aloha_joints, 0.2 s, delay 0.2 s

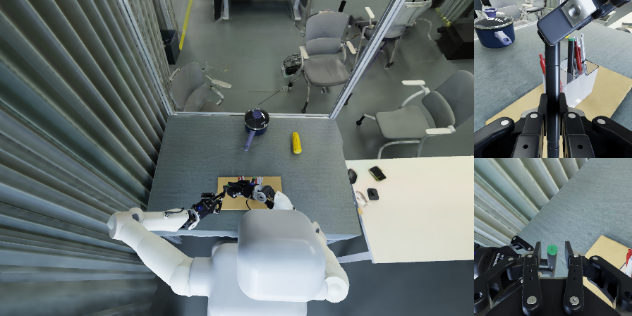R joints -29 -5 47 -98 34 11 50, 389 119 235, 33 82 -46, 67 -55 -49, 37. L joints -61 56 -119 -114 -19 23 25, 358 151 180, 66 -66 -35, -71 -71 0, 14. Camera 2 47 1259, 47 3 -88, 3 -100 -2
[-1.069, 0.980, -2.080, -1.996, -0.329, 0.394, 0.443, 0.15, -0.515, -0.089, 0.812, -1.706, 0.589, 0.189, 0.874, 0.42]

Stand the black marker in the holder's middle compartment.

[-1.098, 0.987, -2.070, -2.027, -0.318, 0.403, 0.412, 0.00, -0.517, -0.091, 0.815, -1.707, 0.586, 0.192, 0.869, 0.44]
